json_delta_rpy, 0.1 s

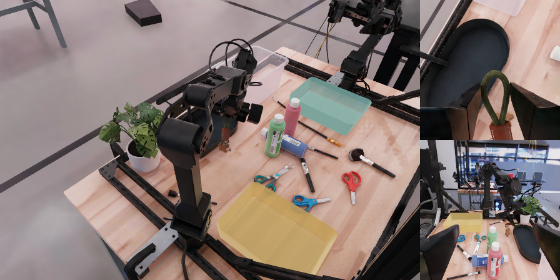R 6 -237 349, 3 100 -7, 100 -3 5, 80. L 159 130 141, 38 -36 -85, -86 -48 -18, 32. Camera -280 684 742, 48 -51 -71, -74 -68 -1

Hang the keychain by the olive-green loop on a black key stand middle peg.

{"left": {"position": {"x": 8.2, "y": -1.5, "z": 20.4}, "rotation": {"roll": -4.1, "pitch": -3.4, "yaw": 2.8}, "grip": 0.00}}
